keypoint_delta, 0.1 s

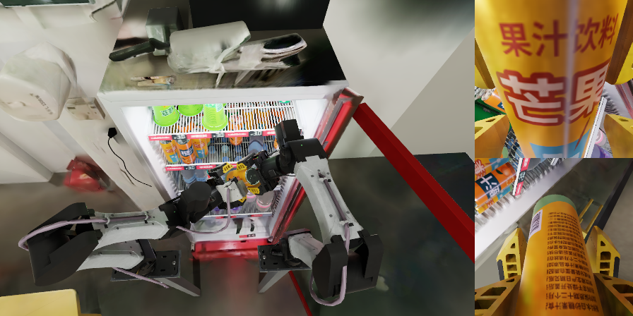R 25 652 346, -70 71 9, 48 56 -68, 55. L -3 698 362, 67 26 69, 48 56 -67, 79. Camera 852, 0 84 54, 100 0 0

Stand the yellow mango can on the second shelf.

R500500500509511486490489514 L500500500498497503502502497
